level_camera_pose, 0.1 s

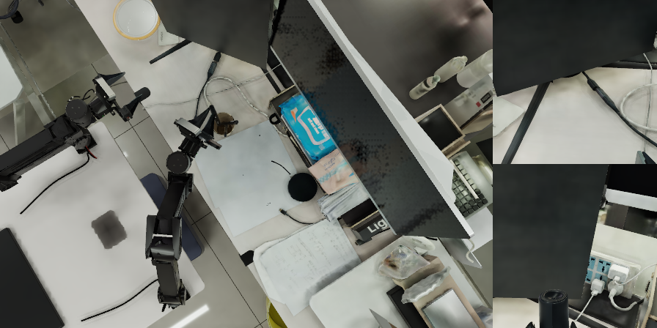R -116 1276 304, 51 -9 86, 84 -17 -52, 16. L -372 1311 399, 77 12 63, 63 2 -78, 88. Camera 1463, -1 99 11, 100 1 0
R471819326551491586584483448016 L407828350577512563563502422088

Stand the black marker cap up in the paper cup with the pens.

R470824325549490586584480450000
